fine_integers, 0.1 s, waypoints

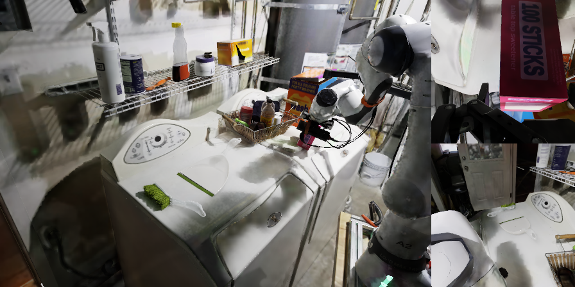R 305 -591 140, 8 -75 -65, 98 -5 18, 85. Camera 255 665 673, 36 -79 -50, -90 -43 4
30475,-59105,14012,17820,15559,-6185,8500

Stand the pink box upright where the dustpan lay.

30644,-59724,13157,17856,15562,-5744,8480
